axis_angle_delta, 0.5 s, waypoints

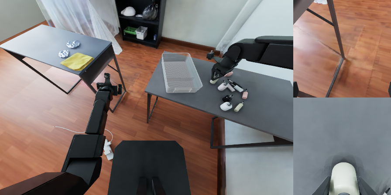R 583 -366 38, -4 -3 -100, 54 -84 0, 29. L 610 259 -72, 85 7 -52, 1 -99 -13, 99. Base. Camera 218 25 439, 50 0 -87, 0 -100 1

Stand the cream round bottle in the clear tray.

right position: 1.6 2.2 3.6; rotation: 0.11 -0.22 0.97 3.6; gripper: 1.9
base: 0.0 0.0 0.0
